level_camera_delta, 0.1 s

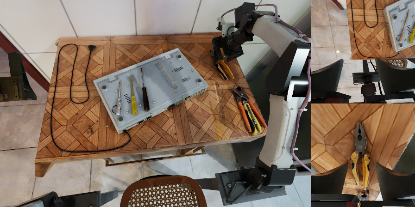R 355 560 529, -10 94 32, 96 0 29, 72. L -329 359 190, -6 87 48, 99 -1 14, 86. Camera 589, 6 89 45, 100 -7 0

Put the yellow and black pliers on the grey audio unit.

R502508496499502499501 L500500500500500500501
